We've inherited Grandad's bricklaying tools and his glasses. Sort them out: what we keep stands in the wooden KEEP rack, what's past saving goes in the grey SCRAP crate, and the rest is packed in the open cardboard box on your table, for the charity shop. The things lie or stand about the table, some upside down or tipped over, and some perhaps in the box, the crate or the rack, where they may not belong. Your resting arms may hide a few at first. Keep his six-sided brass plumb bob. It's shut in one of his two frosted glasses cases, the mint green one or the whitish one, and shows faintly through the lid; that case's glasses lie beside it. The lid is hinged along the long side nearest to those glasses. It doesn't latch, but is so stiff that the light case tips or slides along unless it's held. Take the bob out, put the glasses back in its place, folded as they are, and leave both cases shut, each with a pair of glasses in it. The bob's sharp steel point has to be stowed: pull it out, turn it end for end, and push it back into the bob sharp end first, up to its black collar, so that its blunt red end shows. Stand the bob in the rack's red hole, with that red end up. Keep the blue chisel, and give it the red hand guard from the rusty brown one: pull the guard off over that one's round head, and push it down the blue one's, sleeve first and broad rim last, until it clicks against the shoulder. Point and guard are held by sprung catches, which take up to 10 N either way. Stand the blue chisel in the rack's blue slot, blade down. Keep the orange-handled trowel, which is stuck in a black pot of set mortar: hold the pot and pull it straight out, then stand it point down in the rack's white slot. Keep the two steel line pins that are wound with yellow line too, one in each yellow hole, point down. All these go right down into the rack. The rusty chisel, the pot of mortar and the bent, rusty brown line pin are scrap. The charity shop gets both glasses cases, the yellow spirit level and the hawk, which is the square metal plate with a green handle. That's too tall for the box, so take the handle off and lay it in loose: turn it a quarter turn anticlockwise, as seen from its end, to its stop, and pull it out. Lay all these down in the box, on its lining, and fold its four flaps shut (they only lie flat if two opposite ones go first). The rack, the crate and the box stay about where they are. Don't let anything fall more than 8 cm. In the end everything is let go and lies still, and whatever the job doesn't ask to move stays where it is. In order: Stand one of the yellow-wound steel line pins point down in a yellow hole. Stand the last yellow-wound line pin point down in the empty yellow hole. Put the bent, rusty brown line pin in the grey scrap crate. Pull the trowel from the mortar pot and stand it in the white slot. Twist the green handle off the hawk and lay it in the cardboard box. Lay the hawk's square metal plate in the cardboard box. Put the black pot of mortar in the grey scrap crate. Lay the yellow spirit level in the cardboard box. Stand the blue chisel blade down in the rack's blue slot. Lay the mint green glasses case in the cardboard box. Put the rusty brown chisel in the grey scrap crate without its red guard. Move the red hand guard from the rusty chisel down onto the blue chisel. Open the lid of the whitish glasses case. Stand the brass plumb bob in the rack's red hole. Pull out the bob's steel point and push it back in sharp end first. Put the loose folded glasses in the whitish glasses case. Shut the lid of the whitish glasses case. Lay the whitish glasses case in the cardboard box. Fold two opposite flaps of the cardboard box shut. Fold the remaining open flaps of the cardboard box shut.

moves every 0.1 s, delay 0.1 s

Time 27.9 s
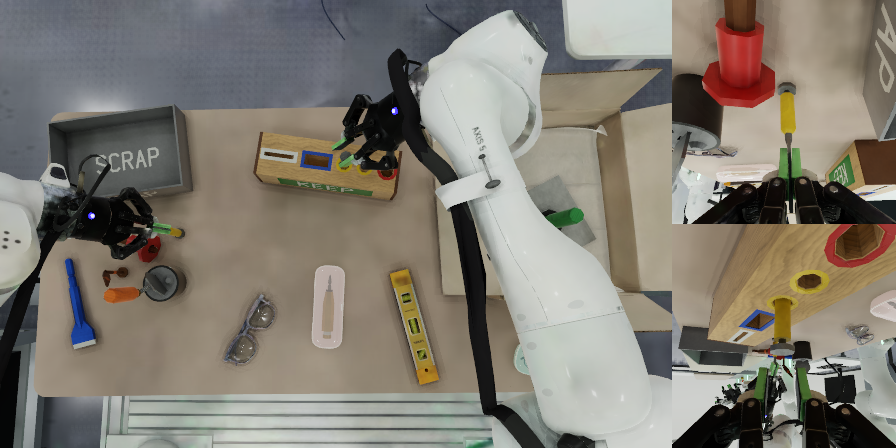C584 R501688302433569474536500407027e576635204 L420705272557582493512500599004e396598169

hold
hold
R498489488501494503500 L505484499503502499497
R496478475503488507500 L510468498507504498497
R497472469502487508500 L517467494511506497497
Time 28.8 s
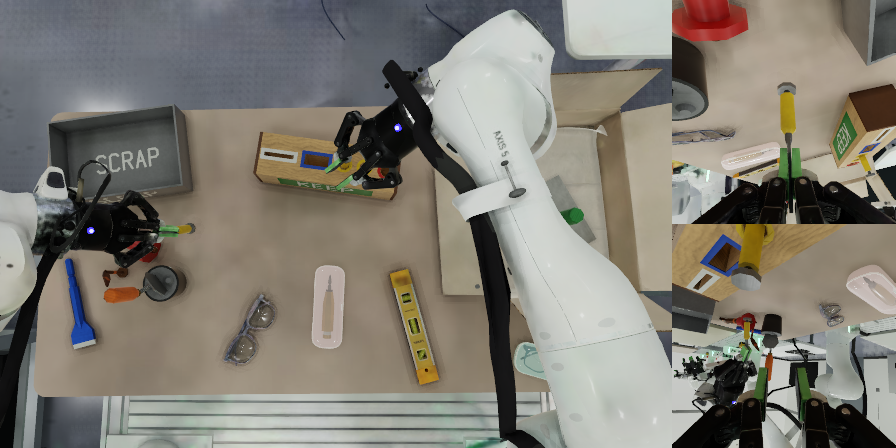C584 R499676288431562461556512418027e578628200 L429693269561579502524479595004e399594157

R498483480501492505500 L518491495509505498496
R497485480501493505500 L516493494509504498496
R495485475502489506500 L519491495513507497497
R495485479501492505500 L518492495510505497497
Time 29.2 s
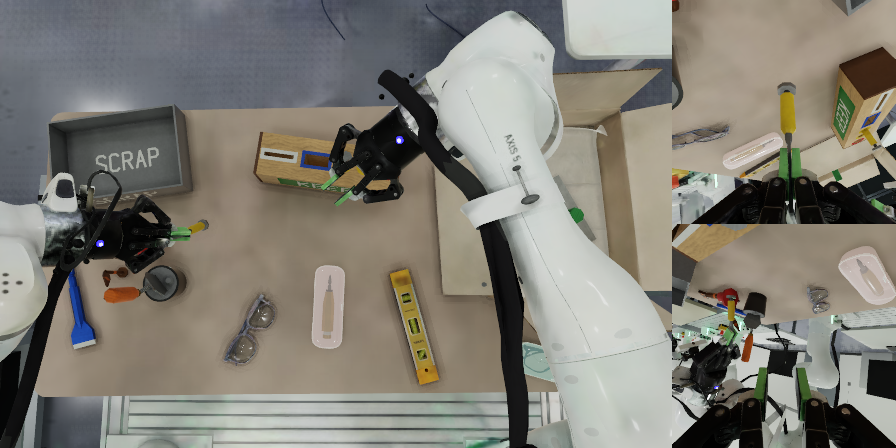C584 R497669278432557453566520428027e579625198 L438688268566575509532462587004e400593152

R490494481501495503500 L518493493509504498497
R483505476501494504500 L521491495512507497497
R485505480501495503500 L517493495509504498497
R496501494 L517493494510504498497
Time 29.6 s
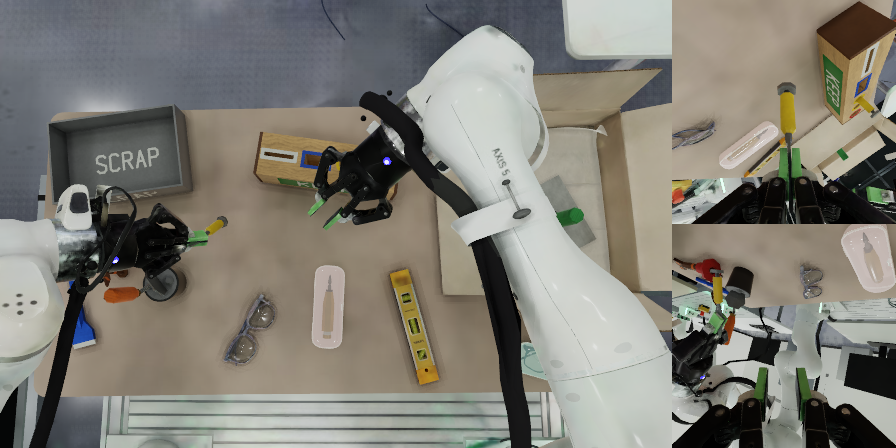C584 R492668271434554449571523433027e578623195 L445685265569571513536450579004e401593146

R505498501 L521491494513507496497
R502500499 L530488491515508495497
R499500498 L528489491516508496496
L526488493516508496497
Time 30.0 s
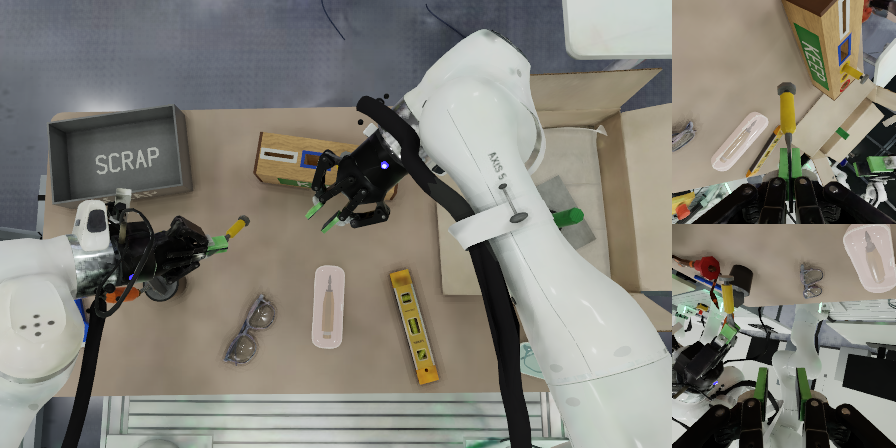C584 R492668270434554448571524434027e578622195 L457679262575563519542432560004e402593141

L527489492515508496497
L528488492515508496497
L527488492515508496497
L515494496508504498497
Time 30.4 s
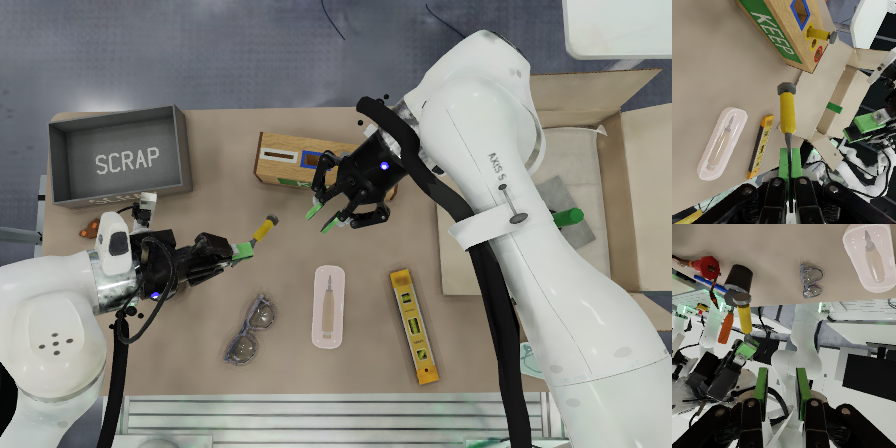C584 R492668270433554449571524434027e578622194 L467675259581554522543419540004e402593137

L513495496507503498497
L514493496509505498497
L518492494509505497497
L509497497505502499497
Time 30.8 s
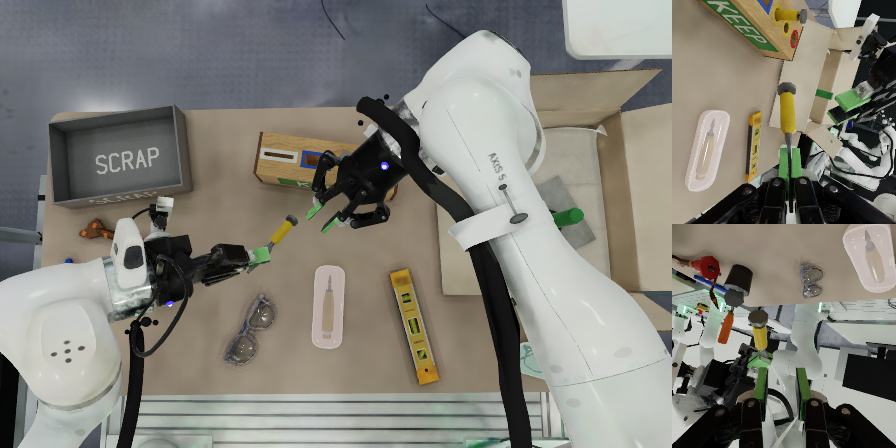C584 R492668270433554449571524434027e578622194 L474671258585549522543414526004e402593136

L506498498504501499497
L508497497505502499497
L509496497505502499497
L507498497504502499497
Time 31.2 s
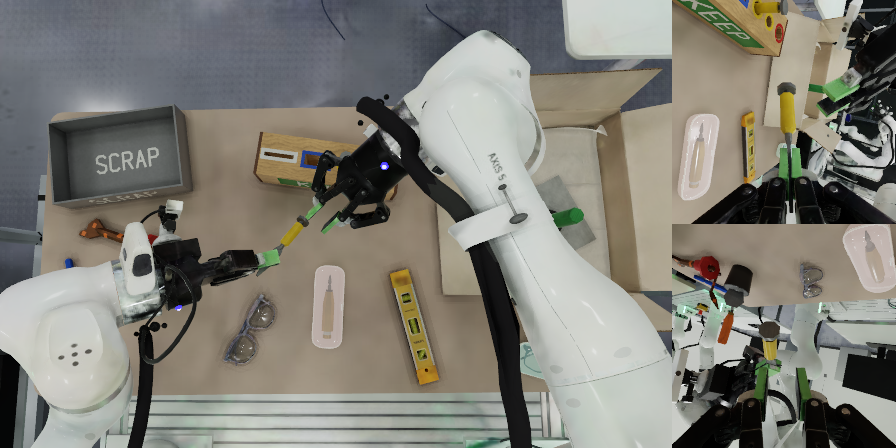C584 R492668270433554449571524434027e578622194 L478670256587545522542411518004e402593136

L505498498504502500497
L506498498503502499497
L506497498503501499497
L505498498503501499497
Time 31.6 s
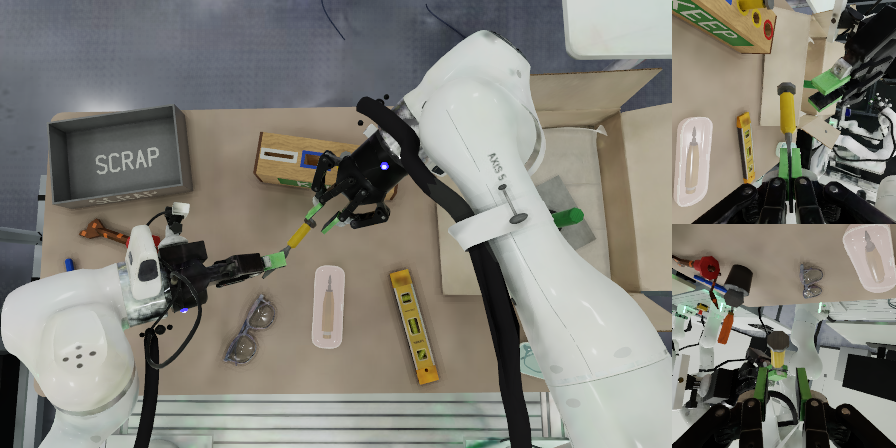C584 R492668270433554449571524434027e578622194 L481668256588543522541410513004e402593136

L503500499
hold
hold
hold
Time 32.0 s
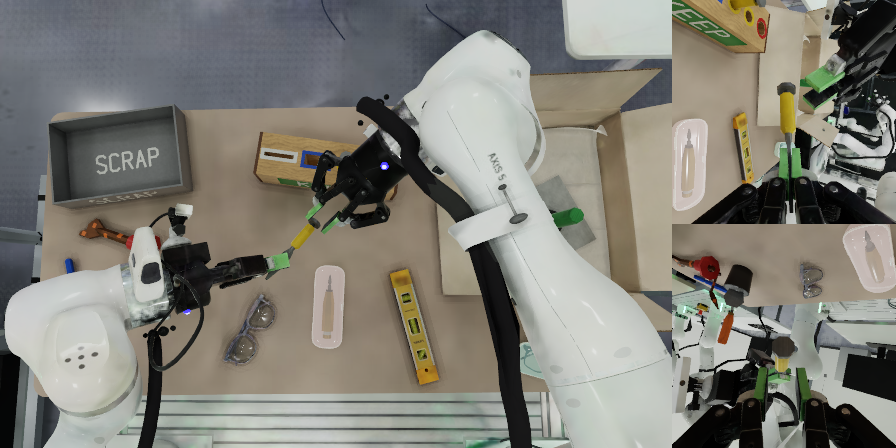C584 R492668270433554449571524434027e578621194 L482668255588542522540409510004e402593136

R494504495
R489507491500500499500
R489507491
R493506494
R496505496
